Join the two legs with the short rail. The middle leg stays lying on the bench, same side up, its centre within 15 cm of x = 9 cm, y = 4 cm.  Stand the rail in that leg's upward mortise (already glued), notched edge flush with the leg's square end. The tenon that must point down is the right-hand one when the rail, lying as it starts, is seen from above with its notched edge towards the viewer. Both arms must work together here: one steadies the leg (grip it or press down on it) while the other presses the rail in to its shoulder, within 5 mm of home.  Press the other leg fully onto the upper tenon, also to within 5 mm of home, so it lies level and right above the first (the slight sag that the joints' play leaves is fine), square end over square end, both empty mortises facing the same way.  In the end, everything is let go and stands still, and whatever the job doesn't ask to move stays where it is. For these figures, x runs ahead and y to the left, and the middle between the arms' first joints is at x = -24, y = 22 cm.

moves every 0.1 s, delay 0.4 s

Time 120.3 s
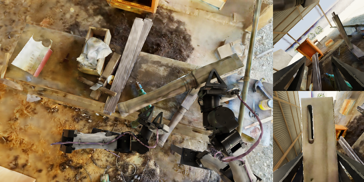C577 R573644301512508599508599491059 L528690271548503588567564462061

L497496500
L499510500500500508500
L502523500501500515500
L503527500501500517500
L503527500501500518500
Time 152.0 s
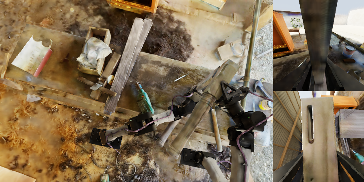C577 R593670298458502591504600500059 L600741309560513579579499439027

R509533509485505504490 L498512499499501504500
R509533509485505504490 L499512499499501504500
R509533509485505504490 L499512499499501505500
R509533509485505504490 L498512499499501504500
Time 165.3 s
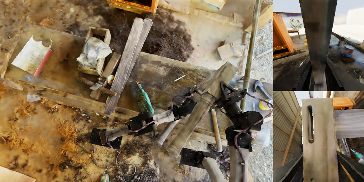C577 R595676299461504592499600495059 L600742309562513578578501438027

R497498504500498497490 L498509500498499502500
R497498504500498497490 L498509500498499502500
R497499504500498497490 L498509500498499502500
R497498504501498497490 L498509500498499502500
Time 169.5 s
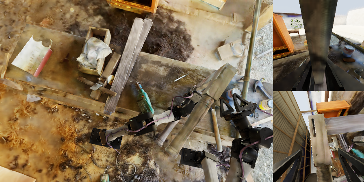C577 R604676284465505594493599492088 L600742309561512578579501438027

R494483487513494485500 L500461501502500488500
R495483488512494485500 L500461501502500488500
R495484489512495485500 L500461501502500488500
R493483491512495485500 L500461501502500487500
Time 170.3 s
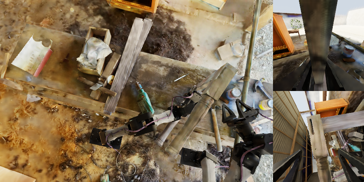C577 R606677277464506593489599489088 L600742309561512578579501438027

R493481497514496483500 L500462501502500488500
R493481497514496483500 L500462501502500488500
R493481497514496483500 L500463501502500488500
R493481497514496483500 L500464501502500488500
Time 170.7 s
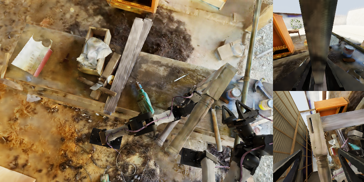C577 R606677277463507593489599489088 L600742309561512578579501438027

R493481497514496483500 L500464501502500488500
R494481498514496483500 L501464501502500488500
R495482498513497484500 L501464501502500489500
R496485499511498487500 L501464501502500489500
R497486499510499488500 L501464501502500489500
R498487499509499489500 L500464501502500489500
R498487500509499489500 L501464501502500489500
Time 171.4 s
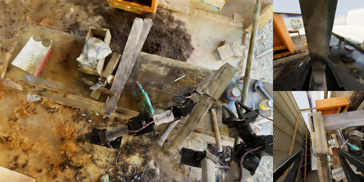C577 R605676276461505592493599491088 L600741309561512578579501438027

R498488500509499489500 L501465501502500489500
R498488500509499490500 L501465501502500489500
R499488500509500490500 L501465501502500489500
R499488500508500490500 L501465501502500489500
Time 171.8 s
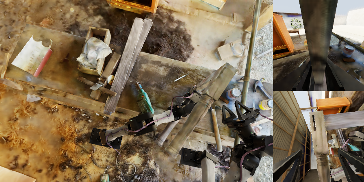C577 R605675276461504592495600493088 L600741309561512578579501438027

R499489500508500490500 L501465501502500489500
R499489500508500490500 L501465501502500489500
R499489500508500490500 L501466501502500489500
R499489500508500490500 L501465501503500489500
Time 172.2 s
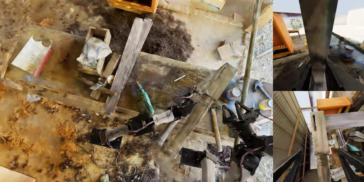C577 R605675276461504592495600494088 L600741309561512578579500438027

R499489500508500490500 L501465500503500489500
R499489500508500490500 L501466500503500489500
R500490500507500491500 L501466500503500489500
R499492500506500493500 L501466501503500489500
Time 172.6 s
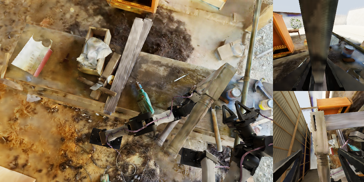C577 R605675276461504592495600494088 L600741309561513578579500438027

R499494500504500496500 L501466501503500489500
R500495500502500497500 L501466501503500489500
R499496500 L501465501503500489500
R499497500 L501465500503500489500
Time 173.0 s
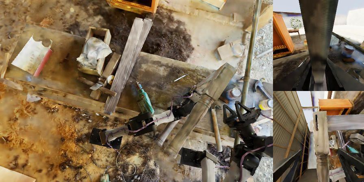C577 R605674276461502592501600498088 L600741309561513578579500438027

R500497500 L501466500503500489500
R499497500 L501473500502501492500
R499497500 L501480499502501494500
R500497500 L502488499501501497540
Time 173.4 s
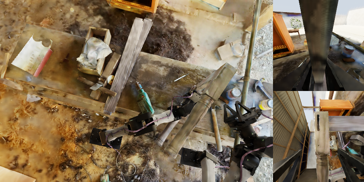C577 R605673276461502592503600500088 L600741309561513578579500438027

R499497500 L502496498501501500540
R499497500 L502502498501501502540
R500497500 L502519499500501507524
R499497500 L502530499499501510516
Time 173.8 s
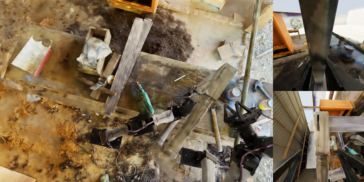C577 R605673276461502592504600500088 L600741309561512578579499438035

R499497500 L502531499499501511500
R500497500 L497530493499501511500
R499497500 L493530487499501511500
R499497500 L485529478499501511500
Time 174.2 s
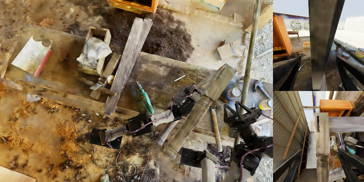C577 R605673276461502592504600500088 L600732308562506578578493438088

R500497500 L482527473500501510500
R499497500 L487527476500500509500
R499497500 L489527477500500509500
R499497500 L489529481500499510500
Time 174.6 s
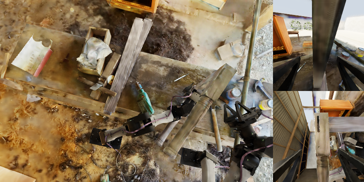C577 R605673276461502592504600500088 L598732308562507578578494438089

R499497500 L486533483500499511500
R499497500 L489531485500499510500
R499497500 L491531487500499510500
R499498500 L492531488500499510500
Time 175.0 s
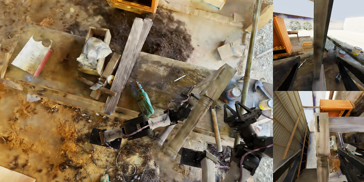C577 R605673276461502592504600500088 L594731301564506577577493437089

L492531489500499511500
L492532489500499511500
L493531488500499511500
L493532489499499511500
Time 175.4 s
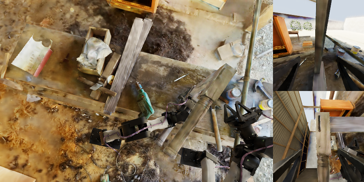C577 R604672276460501592505600501088 L590731298563506577577493437089

L495532491499499511500
L496532494500499511500
L497532495500499512500
L498533496500500512500
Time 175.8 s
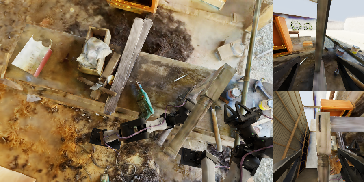C577 R604672276460501592505600501088 L588731295563505578578493438089

L498534495500500512500
L498534495500500512500
L498534495500500512500
L498534495500500513500
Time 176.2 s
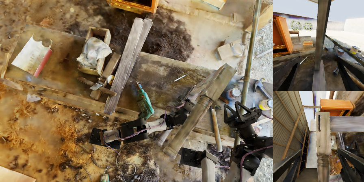C577 R604672276460501592504600500088 L588731295562505578578492438089

L498534495500500513500
L499531496500500512500
L499529497500500511500
L499529497500500511500
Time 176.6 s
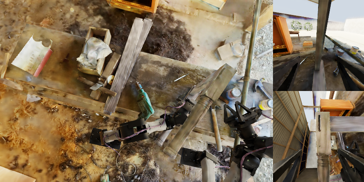C577 R604672276460501592504600500088 L588731295562505578578491438089

L500529497500500511500
L499529497500500511500
L499529497500500511500
L499529497500500511500
L499529497500500511500
L499529497500500511500
L500527497500500510500
L501524498500500509500
L501520500500500507500
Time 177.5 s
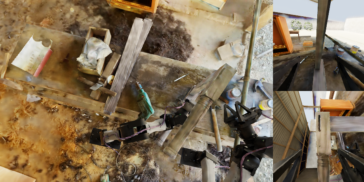C577 R604672276460501592504600500088 L587732294562506578578492438089

L501519501500500506500
L501518501499500505500
L501518501499500505500
L501517501499500504500
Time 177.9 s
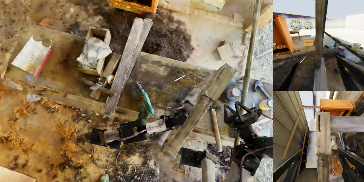C577 R604672276460501592504600500088 L587734293562508578578496438089

L501516501499500504500
L501516501499500504500
L501516501499500504500
L501516501499500504500
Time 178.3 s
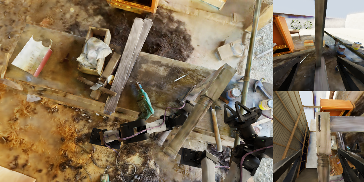C577 R604672276460501592504600500088 L587735293562509578578497438089

L501515501499500503500
L501515501499500503500
L501515501500500503500
L501515501500500503500
L501515501499500503500
L501515501499500503500
L501515501499500503500
L501515501499500503500
L501515501499500503500
L501515501499500503500
L501513501
L500509501
L500504501
